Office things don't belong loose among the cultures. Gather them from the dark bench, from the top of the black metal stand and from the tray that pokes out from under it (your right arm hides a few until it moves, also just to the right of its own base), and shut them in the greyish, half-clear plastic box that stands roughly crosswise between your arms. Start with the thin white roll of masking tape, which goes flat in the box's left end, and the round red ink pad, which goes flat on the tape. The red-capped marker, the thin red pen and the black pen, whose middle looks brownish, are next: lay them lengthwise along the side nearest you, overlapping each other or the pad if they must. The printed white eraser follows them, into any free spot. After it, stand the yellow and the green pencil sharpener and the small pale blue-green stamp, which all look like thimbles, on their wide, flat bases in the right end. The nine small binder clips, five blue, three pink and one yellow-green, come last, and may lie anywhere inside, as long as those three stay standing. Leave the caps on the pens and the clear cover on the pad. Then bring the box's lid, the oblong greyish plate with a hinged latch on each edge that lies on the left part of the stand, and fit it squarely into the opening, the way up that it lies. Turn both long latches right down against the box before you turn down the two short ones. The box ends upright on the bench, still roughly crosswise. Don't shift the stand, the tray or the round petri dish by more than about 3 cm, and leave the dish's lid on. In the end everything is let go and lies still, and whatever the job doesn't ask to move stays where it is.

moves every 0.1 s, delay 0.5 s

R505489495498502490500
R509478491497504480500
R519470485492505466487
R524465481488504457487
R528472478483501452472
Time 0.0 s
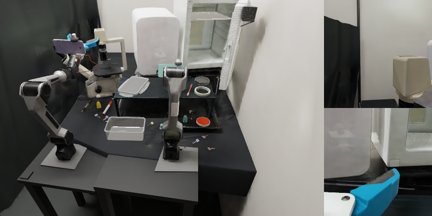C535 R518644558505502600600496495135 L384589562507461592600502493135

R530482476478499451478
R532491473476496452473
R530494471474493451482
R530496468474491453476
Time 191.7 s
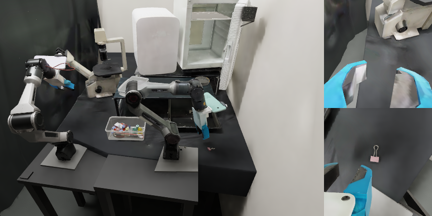C535 R556678438530595509539496408035 L366647500499569572600497504040

hold
hold
hold
hold
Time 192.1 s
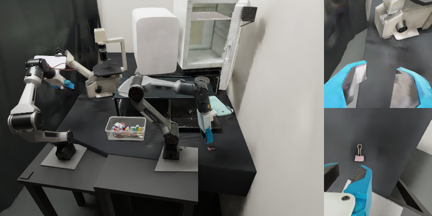C535 R559679433529596505532495406035 L366647500499569572600497504040

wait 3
R503510500500502506500
R506520501501503512500
R510526502500503518500
R512526502498503520500
R510526502498502515500
R505528502499502510500
R502523502500501504500
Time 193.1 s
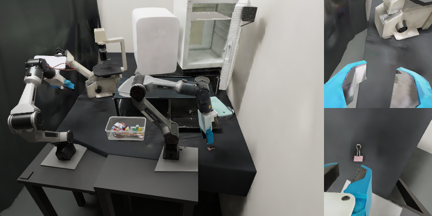C535 R559680432526597504532496405035 L366647500499569572600497504040

R499520502
R495513502
R494508502
R494504502500501501471
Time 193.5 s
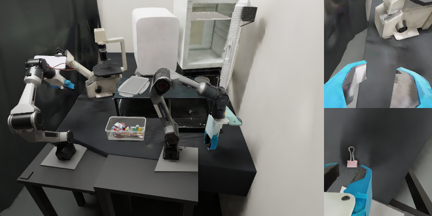C535 R563690432505600502530501405035 L366647500499569572600497504040

R494503502500501501471
R493502503500500502485
R493502503500500502490
R493502502500500501490
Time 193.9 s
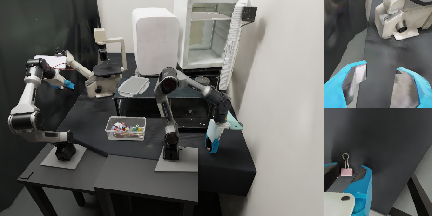C535 R565695432504600502529501404035 L366647500499569572600497504040

R494502502500500501490
R494502502
R495502501
R495501501
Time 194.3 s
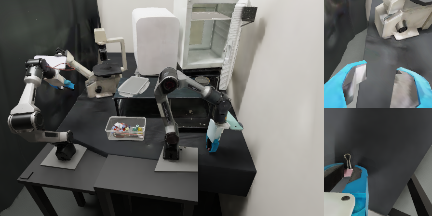C535 R565696432504600502529501404017 L366647500499569572600497504040

R495502500
R496501500
R497501500
R497501500
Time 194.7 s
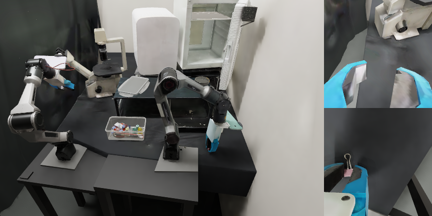C535 R564696432505600502529500404017 L366647500499569572600497504040

R498501500
R498501500
R498501500
R498501500
R498501500
R498501500
R498501500
R498501500
R498501500
R498489499501501501490
R498477499
R496469503500498500490
R502462507499496496490
R505467517499492492490
R504474524500488491490
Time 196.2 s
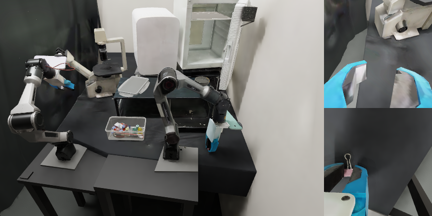C535 R564696432505600502529500404017 L366647500499569572600497504040

R494478538502481489490
R485478551504476487490
R468481558507472488490
R457483560509472490490
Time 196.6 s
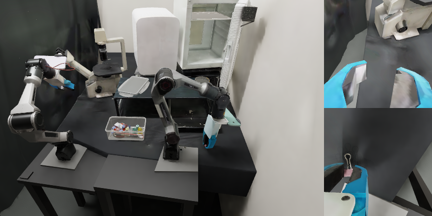C535 R560690433501600502531502405017 L366647500499569572600497504040

R447485555511471494490
R440485552513472497490
R433483544513471501490
R427482539513471504490
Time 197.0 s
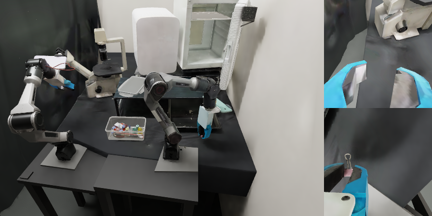C535 R554684448510599505554499416017 L366647500499569572600497504040

R423479531512471506490
R420478524511471508490
R418474516508471509490
R416471511507471509490
